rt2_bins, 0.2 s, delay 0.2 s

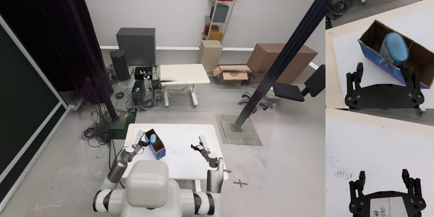R 463 -326 192, 79 23 -58, 29 -96 1, 70. L 457 116 246, 76 -26 -59, -33 -94 -1, 70. Camera -107 -44 1249, 68 1 -73, 3 -100 1

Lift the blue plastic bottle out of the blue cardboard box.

0 128 128 128 128 128 128 0 127 122 128 128 128 128 0
